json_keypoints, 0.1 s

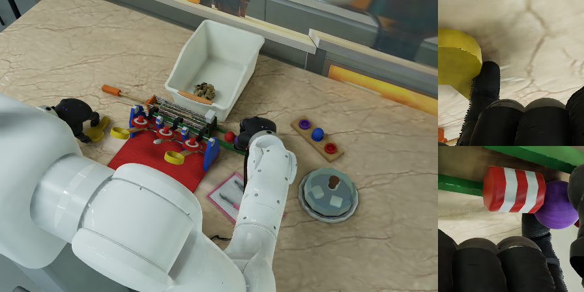R 497 -145 23, -3 61 -79, -100 3 7, 27, tips -27 -124 195, -20 -163 189, -18 -125 116, -7 -127 104, 11 -118 94. L 344 254 11, 12 -32 -94, 94 34 0, 40, tips -18 127 211, -14 172 194, -20 130 109, -8 128 98, 9 125 91. Camera -151 -400 964, 52 26 -81, 44 -90 0
{"right": {"points": [501.0, -218.9, 117.2, 520.3, -145.9, 21.0, 473.4, -144.6, 24.2], "thumb": [-26.7, -124.1, 194.9], "index": [-20.0, -163.2, 189.1], "middle": [-18.0, -125.3, 116.2], "ring": [-6.6, -126.5, 104.3], "little": [11.1, -117.7, 93.6]}, "left": {"points": [329.7, 292.8, 123.4, 372.6, 264.7, 10.8, 315.9, 244.0, 10.6], "thumb": [-17.7, 127.4, 210.6], "index": [-13.7, 172.4, 194.0], "middle": [-19.9, 129.6, 108.7], "ring": [-7.7, 128.1, 98.2], "little": [8.5, 125.2, 91.3]}}

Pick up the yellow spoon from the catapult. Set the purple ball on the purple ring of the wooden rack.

{"right": {"points": [502.8, -220.2, 144.6, 517.1, -147.4, 48.6, 480.3, -146.3, 51.0], "thumb": [-26.9, -123.9, 195.0], "index": [-20.2, -163.5, 189.3]}, "left": {"points": [329.7, 292.6, 157.3, 366.7, 262.7, 44.5, 321.0, 246.0, 44.4], "thumb": [-17.8, 127.3, 210.6], "index": [-13.7, 172.5, 194.0]}}
